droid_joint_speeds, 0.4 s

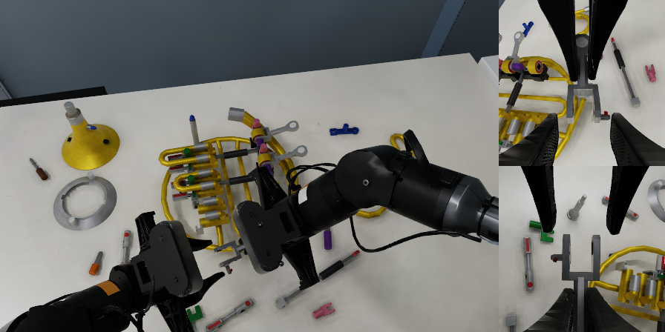R joints 38 84 -59 34 46 -92, 218 -4 196, 10 56 -82, 93 24 28, 10. L joints -32 56 -32 -53 26 86, 200 59 201, 35 -73 -58, -93 -23 -28, 39. Camera -5 37 736, 54 -9 -83, -17 -99 0

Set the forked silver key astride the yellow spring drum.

[-0.04, -0.14, 0.02, -0.07, 0.06, 0.16, 1.00, 0.00, 0.00, 0.00, 0.00, 0.00, -0.01, 0.60]
